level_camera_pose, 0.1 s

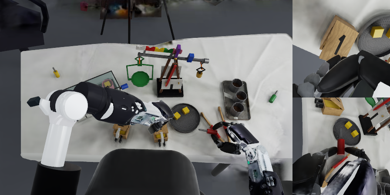R 229 822 311, -64 62 45, 18 -46 87, 14, tips 20 5 147, 12 46 144, 0 30 93, -13 21 91, -33 33 93. L 54 818 334, 22 97 -13, 77 -10 63, 0, tips 17 25 144, 28 50 134, 28 31 78, 40 30 74, 52 32 72. Camera 895, 0 88 48, 100 0 0
R557706328436562545518454587014t500500500i500500500m500500500r500500500l500500500 L514705334522597487577490563000t500500500i500500500m500500500r500500500l500500500

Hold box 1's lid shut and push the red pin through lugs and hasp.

R544712325432562539502449586000 L514704333
